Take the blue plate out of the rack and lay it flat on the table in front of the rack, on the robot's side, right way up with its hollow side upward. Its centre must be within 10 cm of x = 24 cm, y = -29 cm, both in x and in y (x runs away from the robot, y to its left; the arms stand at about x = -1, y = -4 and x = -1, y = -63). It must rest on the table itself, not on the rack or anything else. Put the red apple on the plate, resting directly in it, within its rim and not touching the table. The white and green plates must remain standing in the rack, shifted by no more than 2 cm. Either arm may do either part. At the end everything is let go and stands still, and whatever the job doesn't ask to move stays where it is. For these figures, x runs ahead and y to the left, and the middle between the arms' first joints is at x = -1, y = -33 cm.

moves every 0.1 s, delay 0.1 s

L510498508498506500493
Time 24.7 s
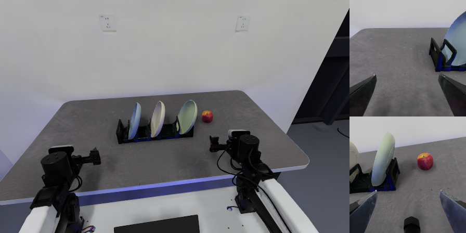C535 R548623394472522593595519524089 L406625372482524595598500518088

L521495516495512500493
L529488522495517500488
L531484524497518501491
L532486524496519501487
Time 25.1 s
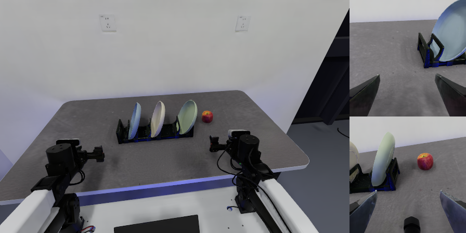C535 R548623394472522593595519524089 L414624378498534594600500502074

L532488523496519501491
L532488523495519501488
L533489523495519501492
L533489523495519500488
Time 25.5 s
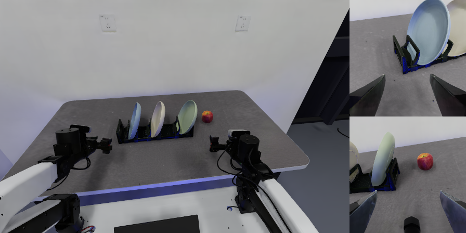C535 R548623394472522593595519524089 L426621387519543588598499479059

L532491521494519500491
L521494513496513500495
L519497510496512500492
L519498510496511500492
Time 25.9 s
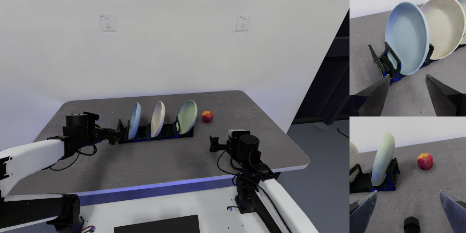C535 R548623394472522593595519524089 L434619393534548581593497463048

L520496511496512500495
L515498507497509501500
L512499506497508501493
L511499505498507500493
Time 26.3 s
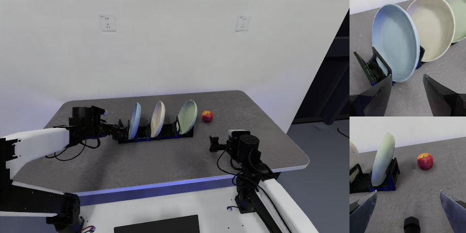C535 R548623394472522593595519524089 L439617397542551575588496453041

L511499505498506500500
L510499504498506500500
L509499504498505500500
L509499504498505500500
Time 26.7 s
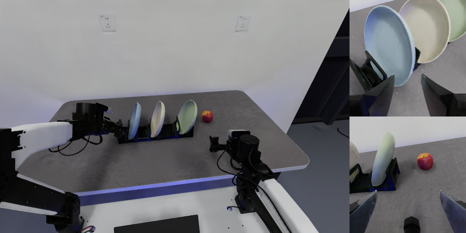C535 R548623394472522593595519524089 L441617399546553571585495448037

L509499503498505500500
L507500502499504500500
L505501500499503500500
L503501500
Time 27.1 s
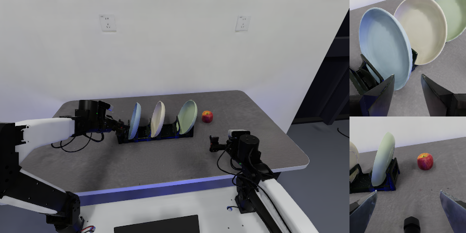C535 R548623394472522593595519524089 L443617400548554569584494446037

L503500500
L503500500
L503500500
hold
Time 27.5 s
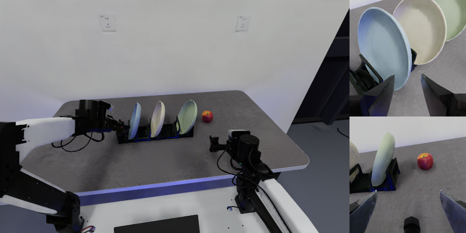C535 R548623394472522593595519524089 L444616400549554568583494445037

hold
hold
hold
L506504507
L511508514
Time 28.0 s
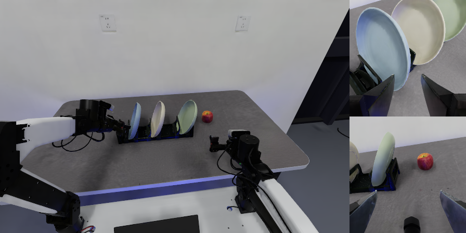C535 R548623394472522593595519524089 L445617400550554567582493444037

L514510520501499499492
L514508523502499499492
L511506520501498499495
L507505515
